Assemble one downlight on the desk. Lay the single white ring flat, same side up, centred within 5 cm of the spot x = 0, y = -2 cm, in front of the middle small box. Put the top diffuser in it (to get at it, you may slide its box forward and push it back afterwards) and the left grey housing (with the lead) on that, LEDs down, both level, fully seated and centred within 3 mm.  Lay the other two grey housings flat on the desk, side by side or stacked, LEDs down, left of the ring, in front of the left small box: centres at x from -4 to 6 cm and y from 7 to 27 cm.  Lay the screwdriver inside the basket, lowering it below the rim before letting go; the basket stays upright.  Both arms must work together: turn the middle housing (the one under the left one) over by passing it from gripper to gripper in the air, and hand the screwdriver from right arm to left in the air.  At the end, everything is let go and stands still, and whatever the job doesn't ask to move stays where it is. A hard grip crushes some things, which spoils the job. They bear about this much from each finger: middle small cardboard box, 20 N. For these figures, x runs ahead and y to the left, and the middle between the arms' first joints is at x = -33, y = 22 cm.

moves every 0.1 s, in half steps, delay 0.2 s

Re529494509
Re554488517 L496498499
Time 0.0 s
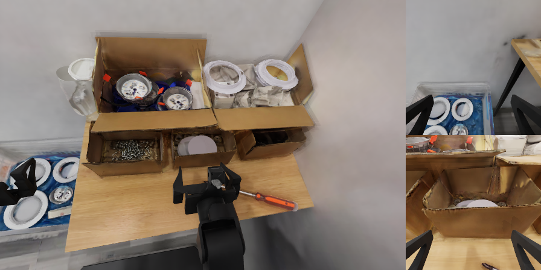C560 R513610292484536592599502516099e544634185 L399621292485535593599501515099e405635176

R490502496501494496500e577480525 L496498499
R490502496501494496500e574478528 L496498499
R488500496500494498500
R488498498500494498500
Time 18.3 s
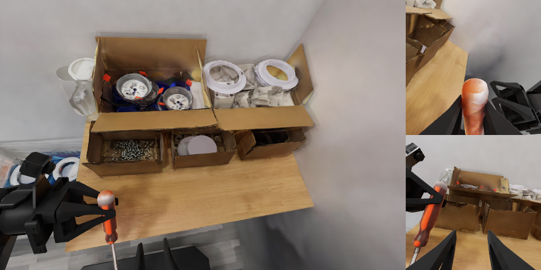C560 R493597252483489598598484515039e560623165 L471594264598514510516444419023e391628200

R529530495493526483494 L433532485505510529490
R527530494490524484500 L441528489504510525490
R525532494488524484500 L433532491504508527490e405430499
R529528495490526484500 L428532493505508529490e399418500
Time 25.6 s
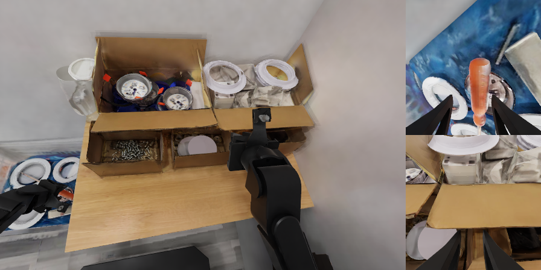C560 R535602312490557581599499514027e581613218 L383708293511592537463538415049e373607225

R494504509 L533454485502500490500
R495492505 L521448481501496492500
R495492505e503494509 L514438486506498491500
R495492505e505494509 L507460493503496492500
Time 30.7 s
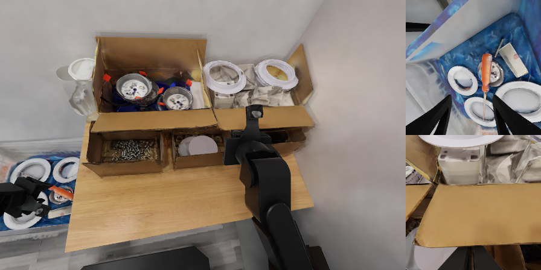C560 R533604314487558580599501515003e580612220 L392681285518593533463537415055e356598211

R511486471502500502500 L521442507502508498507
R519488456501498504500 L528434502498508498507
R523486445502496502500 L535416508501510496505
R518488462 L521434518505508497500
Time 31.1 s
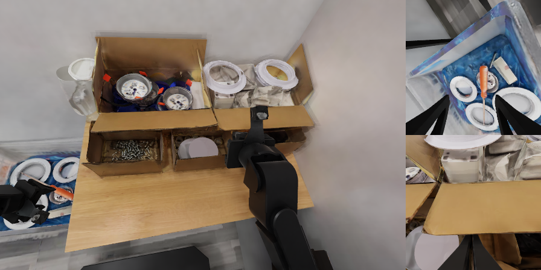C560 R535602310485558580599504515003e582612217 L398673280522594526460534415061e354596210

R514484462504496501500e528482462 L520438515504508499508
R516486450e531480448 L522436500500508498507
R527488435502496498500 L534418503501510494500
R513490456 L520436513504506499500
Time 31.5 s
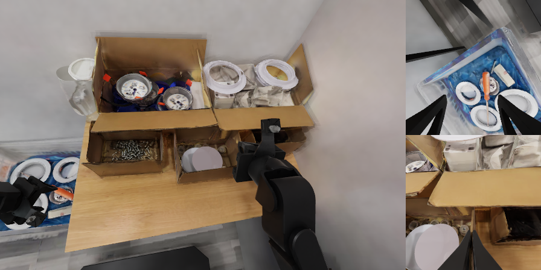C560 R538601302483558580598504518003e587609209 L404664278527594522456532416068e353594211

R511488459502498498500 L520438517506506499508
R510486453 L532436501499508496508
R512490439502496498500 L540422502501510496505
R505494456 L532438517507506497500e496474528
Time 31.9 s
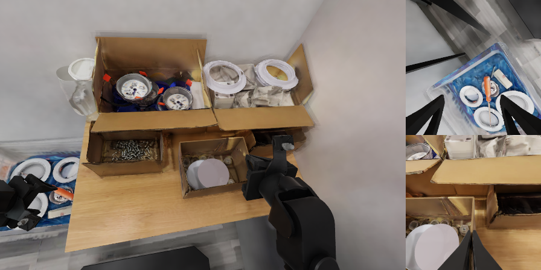C560 R541600293482558579598505519003e591606200 L409654274530594516453529417075e352592213

R499490471502496500500e495504467 L536440514505508495507e495470530
R490488474504494501500e492508474 L523444496498512502507
R485492467504494503500 L535442483494512499500
R484502471 L526454502500508498500
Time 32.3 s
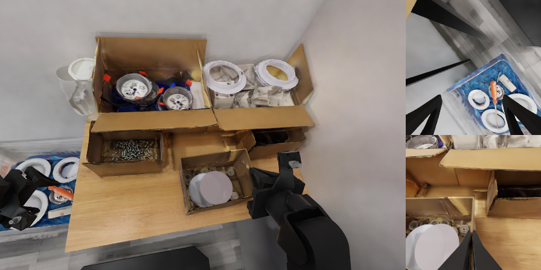C560 R541599287480558579597503523003e593604192 L416642274534593514451530418081e353590216

R471500481501494504500 L536446514505506493507e501472533
R458496485501490504500 L531442499498508500507e492450539
R444498483501486504500 L523440498497510506505
R459494489503490505500e475528506 L515470494495508503500
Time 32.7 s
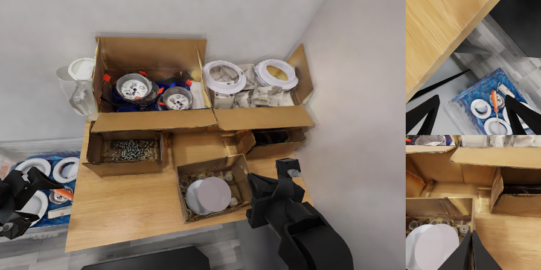C560 R537600283476559577596503528003e592604190 L424630272539591511448532421087e354589220

R455496491503488505500e472534510 L513482492496508510505
R442496493503486505500 L526466488492510509505e493402556
R430494493503484505500 L530450491494514511500e499380571
R449492492503488505500 L507466493498510514500
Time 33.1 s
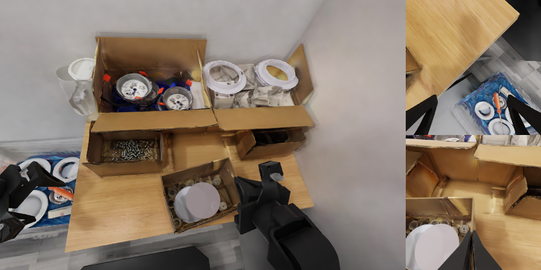C560 R529601282469559574593503536003e590607193 L431622270542591505445529422091e353578227

R449494490501488504500 L512478490495508515500
R441498490501484504500 L531472481490510515500
R425492490503480507500 L537452496497514518500
R449494492503488507500 L529466497498512512500
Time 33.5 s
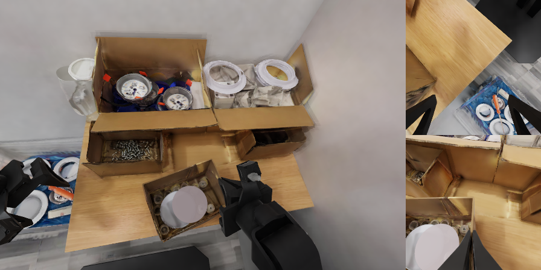C560 R520601281462560571589503545003e587610199 L435613268536593499440522423091e355563237

R457494493503490505500 L523480496497512518500e539420549
R457498493504490503500 L530472489491510521500e554404555
R447498491503488505500 L536454500496514524500
R461498494501492504500 L527470506501510518500
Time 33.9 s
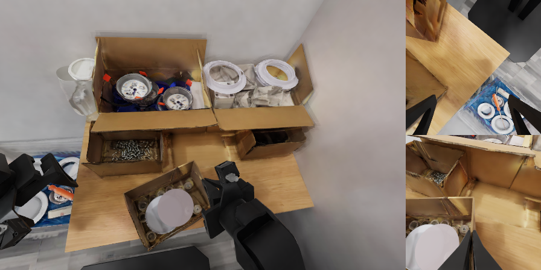C560 R512602280456559568585502553003e584613203 L444604266530595492433515427091e361549246

R476502496 L512488504497504518500
R486504500504500503500 L508488499493504517500
R488508498 L511482508499504516500
R488510496500500502500e493506495 L511484508500504514500
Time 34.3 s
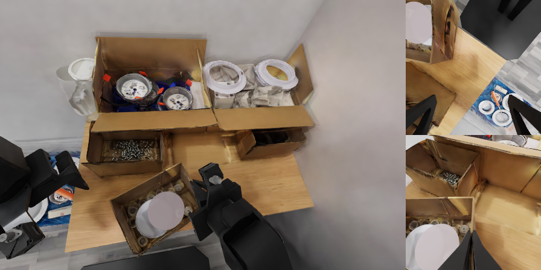C560 R507602280454558567583501556003e582614206 L450597265523597488428508431091e371536254

R490512496e495506495 L501492506500502514500
R490512496 L499496508500500512500
R496510499 L499496508500500512500
R496512499 L497498508500500512500
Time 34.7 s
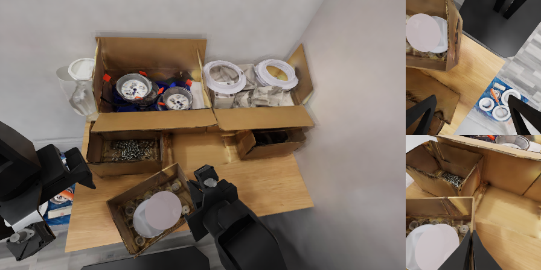C560 R506602279454557567582500557003e582615206 L454593265519597486425505434091e377529257

R496512497 L499496508500502510500
R496514497498502500500 L499494508500500510500
R494512497 L494500509500498510500
R494510497 L491504509503500509500
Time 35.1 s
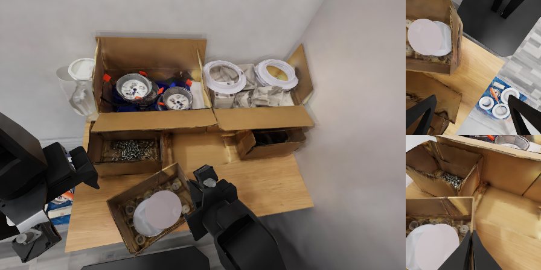C560 R506603280454557568583499556003e582615206 L456591264516597485424502435091e380526258

R494510497 L489508508501498508500
R494508497 L487508508501498508500
R496508497 L487508508501498508500
R496508497 L489506508501498506500
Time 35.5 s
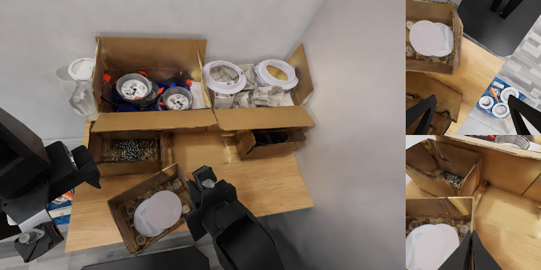C560 R506603280455557568583499556003e581615206 L456591265515598485424502435091e381524258

R498506500 L493504505
L495502503
L498502502
L498500502
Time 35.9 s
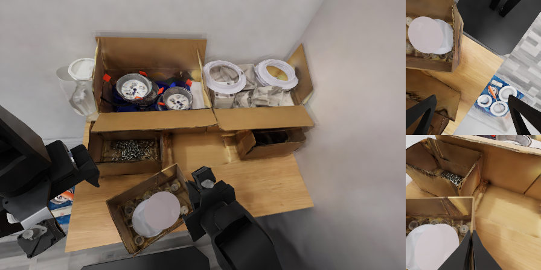C560 R505604279454558568583501556003e581616205 L455592265513598485425500434091e382524258

hold
hold
R500502500500500500521
R500502500500500500521
R500500500500500500513
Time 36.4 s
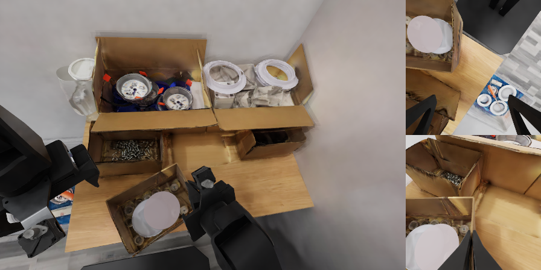C560 R505604279454558568583501556010e581616205 L455592265513598485425500434091e382523258

hold
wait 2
R502476500
R504454501502498498500
R512444512512500502500 L530504503502504502500
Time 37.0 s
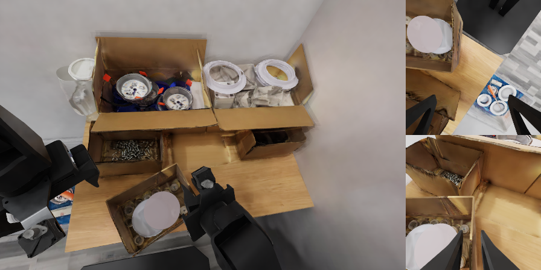C560 R506605279455560566583501555022e580616206 L455592265513598485425500434091e383523259

R525446520519502505500 L560506506504508503500
R536466518515504505500 L579506502504514503500
R551482522516508503500 L577508502504514503500
R555490525515508506500 L572508507504510503500
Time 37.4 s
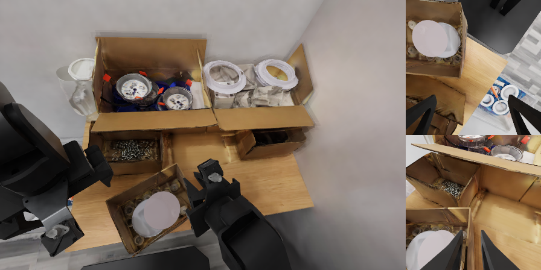C560 R507597282453552571584501555022e582614206 L463593266510598486421499439091e390523262

R558500528512510504500 L570508507504508503500
R545502521506508499500 L548508504
R524500512 L536510504
R513496506 L532514505
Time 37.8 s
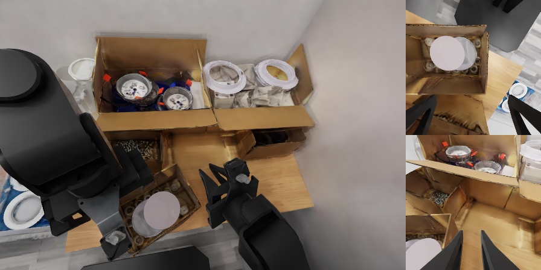C560 R515595286454542578586500551022e586612200 L476594266507599488417499444091e403522266

R510494504 L534516503
R510494504e501500496 L531518497
R510494504e499502496 L523518498
R508496503 L521518495
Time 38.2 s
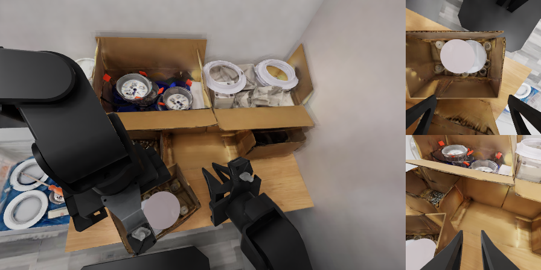C560 R515596286454543578586499551022e586611199 L481594268507599490418500443091e409523268

R502498500 L519518493
L519518493496504499500
L519520495
L519516493
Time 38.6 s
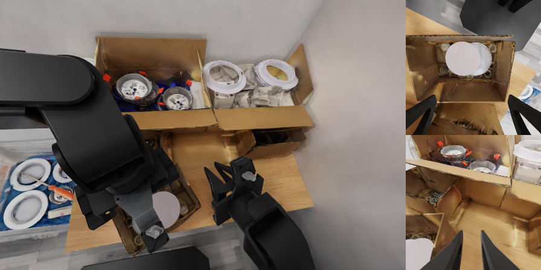C560 R516595287454543578586499551022e586611199 L483595269507599490418500443091e412523268

L513512492
Re490508496 L509510491
Re492508497 L508510491
L508510491
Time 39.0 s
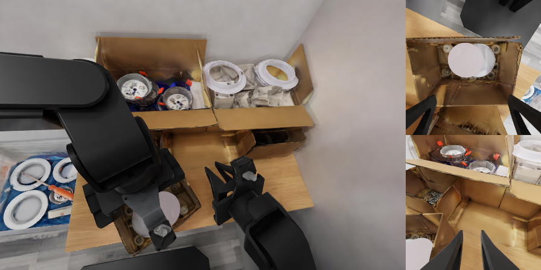C560 R517595286455543578586498551022e586611199 L485596270507599490418500443091e414524269

L506510491
L508510491
L505508493
L505502497
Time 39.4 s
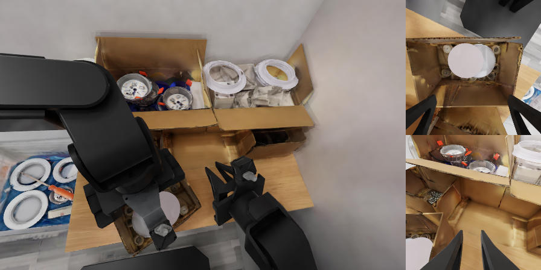C560 R517595287454543578586499551022e585612199 L485597269507599489418500443091e414525269

hold
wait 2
L515524492506500503500
L531550485509500508500
L528550474505506509500
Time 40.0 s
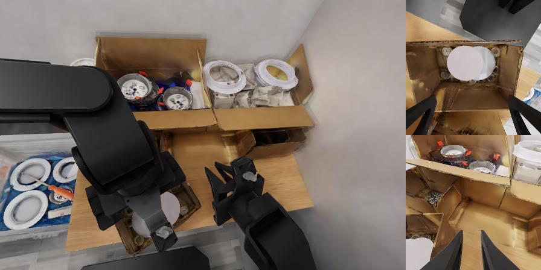C560 R516595286454543578586499551022e585612199 L486598270507599492418501442091e416527269

L515560480502506511500
L505562493503500507500
L499558492501500506500e511550506
L499548492
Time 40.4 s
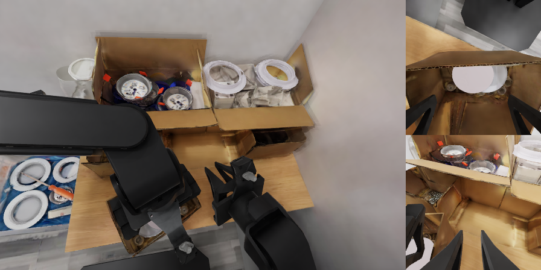C560 R516595286454543578586499551022e585612199 L492608267504600495417500444091e423533271

L500540500
L498534502
L496530499
L494526499
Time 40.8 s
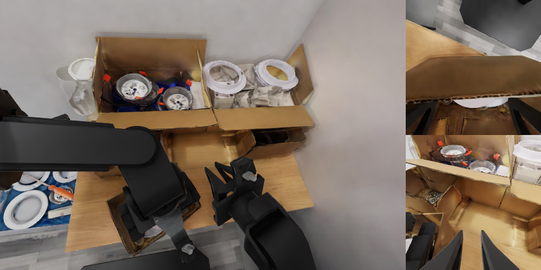C560 R516595286454543578586499551022e585612199 L493616266503600495417500444091e424541272

L494520499
L494520499497500504500e500526500
L494520501e500528500
L501520496
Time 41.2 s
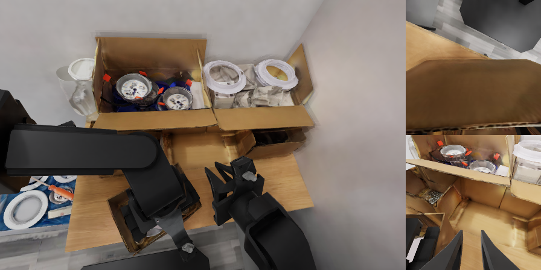C560 R516595286454543578586499551022e585612199 L492619266501600496417499445091e424545272

L502512500
L500506502
L500504502
hold
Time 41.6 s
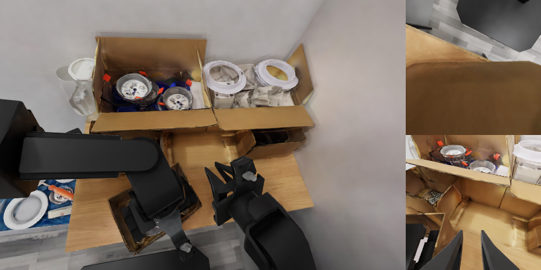C560 R517595286454543578586499551022e585612199 L492623266501600494417497445091e424548272

hold
hold
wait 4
L500502502500498500488
L500502502500498500488
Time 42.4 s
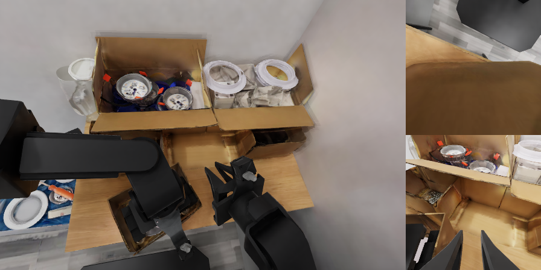C560 R517595286454543578586499551022e585612199 L492623266501600494417497445091e424548272

L502502502500498500492
hold
hold
hold
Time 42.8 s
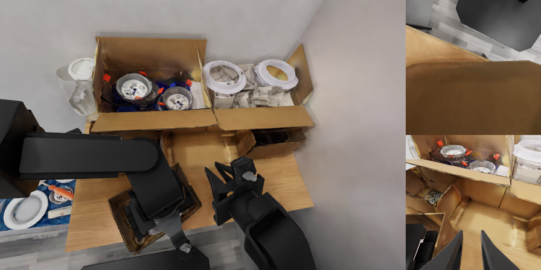C560 R517595286454543578586499551022e585612199 L492623266500600494416497445079e424548272

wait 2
L502474500
L502446500
L499420504500500498500
L498406512504502499500
L499412508502502498500
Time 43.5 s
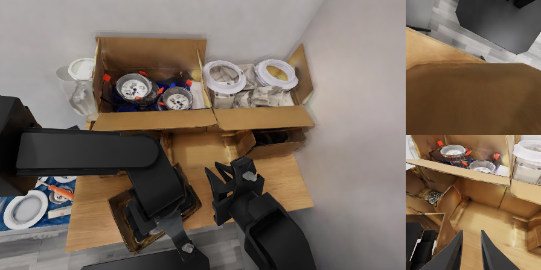C560 R517595286454543578586499551022e585612199 L492617265500600492418496443079e424543272

Re490510496 L491414505501496496500
Re488510496 L483412505499492494500
L483432507501494494500e465454490
L466448511501484492500
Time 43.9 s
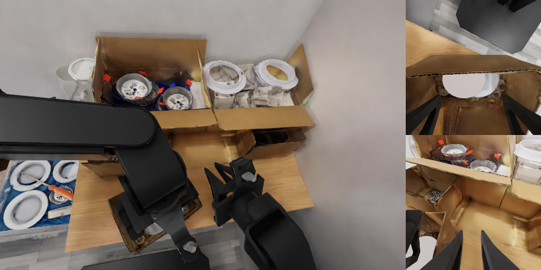C560 R516595286454543578586500551022e584613198 L491604265501599489419494442079e421532271

L454458499496474489500
L427462502498468489500
L422466506500466488500
L448474496500480490500
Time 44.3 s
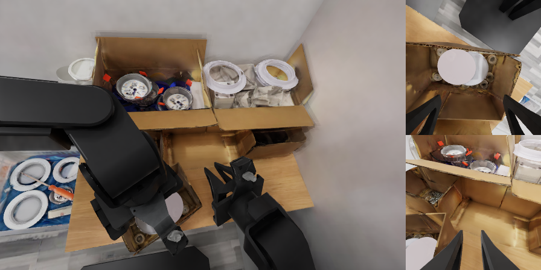C560 R516595286454543578586500551022e584614198 L482599267507599489430496428079e410528269

Re490510496 L451476492498480489500
Re488510496 L449476492498472489500
L450478494497478491500
R484500485496498499500 L452480498497480491500
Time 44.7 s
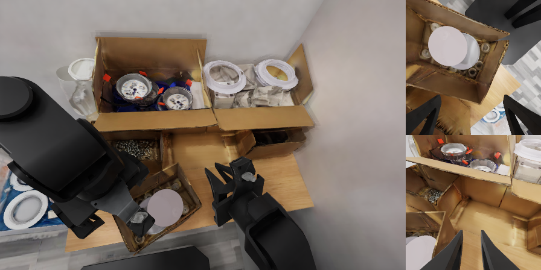C560 R517595286455543578586498551022e583614198 L471597267514598489446498416079e394527265

R476502474492496497500 L464480494498480489500
R465492466496492497500 L457480493500480490500
R465484468500490500500 L464480496499484492500
R470486473500492500500 L489482492499496494500
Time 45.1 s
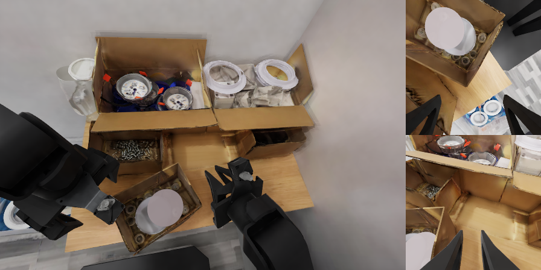C560 R516597284456549576586499551022e582615198 L461597268519598491459499409079e383527260

R472490475498492498500 L503484494e490506496
R472488475498492500500 L507484497e492506497
R475486478500494500500e483514507 L507486495
R477488478500494500500e485512506 L505486495
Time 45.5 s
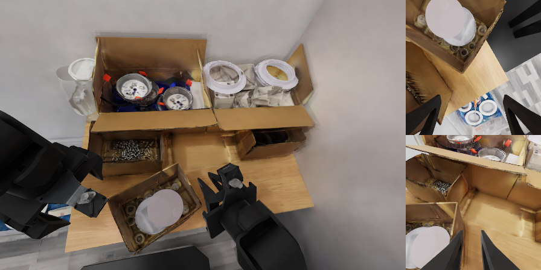C560 R513597280455552573585499553022e581616200 L459596267520598491462499408079e378528257

R475490478500494500500 L505486497
R475490478500492500500 L503490496
R479488482502494500500 L500494498
R482488485 L500496500
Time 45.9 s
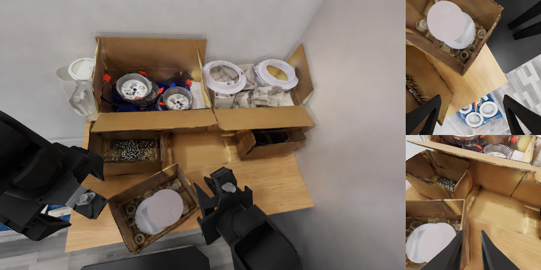C560 R511597278455554571584499554022e579617201 L460595267522597491461500408079e377528257

R485488490e501498506
R487490490e503498507
R489490490502494500500
R493490493
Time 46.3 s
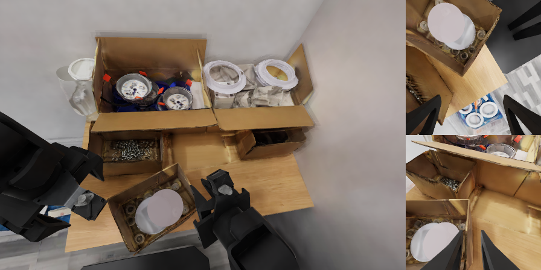C560 R509597277454554571584500554022e579617201 L460595267522597490461500408079e377528257

R495492495
R499496496
hold
hold
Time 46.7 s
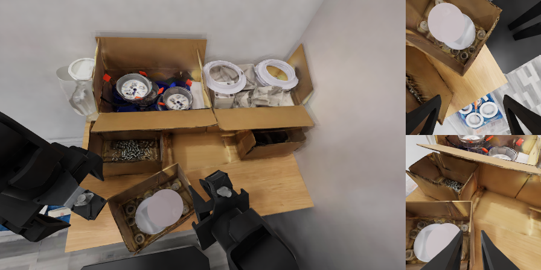C560 R508596277453553571584500555022e579617202 L460594267522597490461500408079e377528257

hold
hold
hold
hold
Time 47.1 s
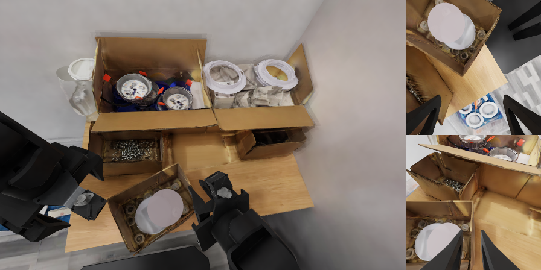C560 R508596276453553570583500556022e580616201 L460594267522597490461500408079e380528258

R521500520506504503500 L525500498503516505489
R540500539513508506500 L551500498507530509489
R566512555511516506500 L575500502511538510483
R570524558505518507500 L576500504513538510489
R551520538500514502500 L567496511513536510483
R527518519496508499500 L567494513515536510490
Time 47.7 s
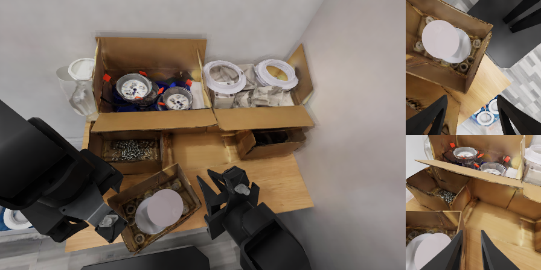C560 R515593284453541578585499552022e583614198 L470596264514598488440499420056e392528264

R511512506e491508492 L570494515515536510483
R511512506e489510492 L569494513513536508489
R513512508496506501500 L564518516513524506490
R509514508495506503500 L556540515512516504500
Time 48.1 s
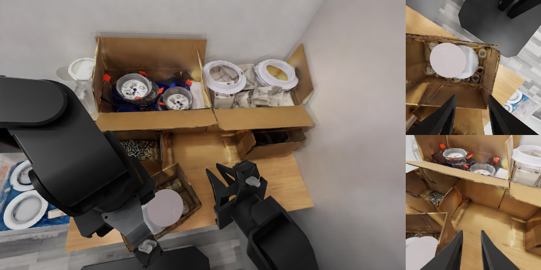C560 R517593285454541579586497551022e583614196 L482596264505599491421498439034e409528269

R506510503 L538562506504508503500
R502506500 L527576498
L516568501
L508558499
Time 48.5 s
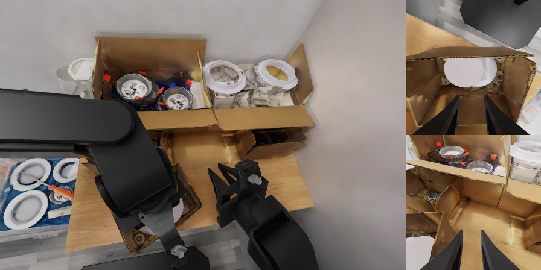C560 R518595286455542579587499550022e582615196 L490606266503600496417501445031e419534271

L504552499
L502548498
Re488510500 L500542498
Re486512500 L500536498
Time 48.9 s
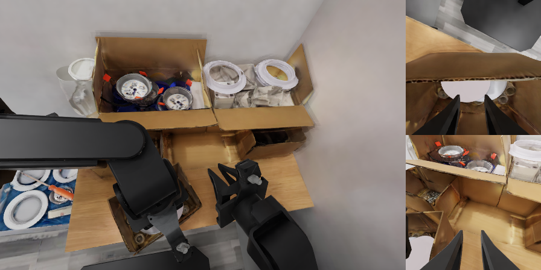C560 R518595286455542579587499550022e582615195 L491614266504600496417501444031e419544272

L501524496
L501524496
L500524498
L498528498
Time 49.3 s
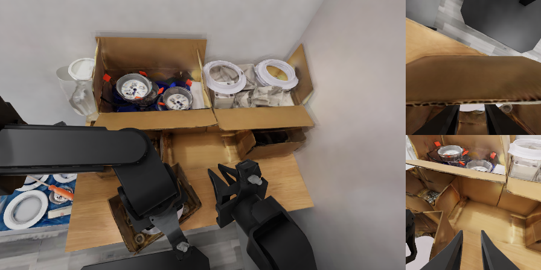C560 R518595286455542579587500549022e580616195 L492617266505600496417501444031e420548272

L498528498
L498528498
L498524498
Re490508500 L498518498
